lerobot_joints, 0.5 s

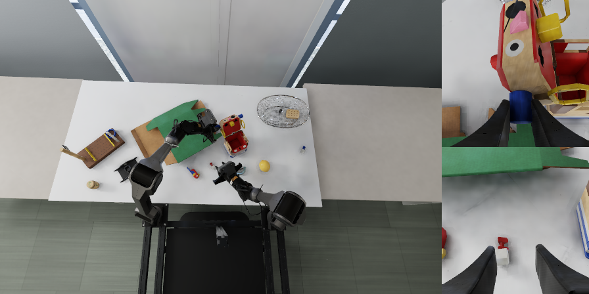R joints 60 95 -26 28 -31 -9, 244 -20 82, 63 52 -58, 59 -80 -7, 35. L joints -25 110 -81 -52 35 70, 426 11 163, 36 -63 -69, -87 -49 0, 20. Camera 0 0 1108, 32 -2 -95, 3 -100 3
{"right_j1.pos": 59.5, "right_j2.pos": 94.7, "right_j3.pos": -25.6, "right_j4.pos": 28.4, "right_j5.pos": -30.7, "right_j6.pos": -8.6, "right_grip.pos": 35, "left_j1.pos": -25.2, "left_j2.pos": 110.5, "left_j3.pos": -80.6, "left_j4.pos": -52.0, "left_j5.pos": 35.3, "left_j6.pos": 70.2, "left_grip.pos": 20}

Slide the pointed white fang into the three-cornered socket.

{"right_j1.pos": 64.6, "right_j2.pos": 101.1, "right_j3.pos": -24.0, "right_j4.pos": 29.8, "right_j5.pos": -37.5, "right_j6.pos": -7.7, "right_grip.pos": 36, "left_j1.pos": -25.3, "left_j2.pos": 110.3, "left_j3.pos": -80.2, "left_j4.pos": -52.0, "left_j5.pos": 34.0, "left_j6.pos": 69.8, "left_grip.pos": 0}
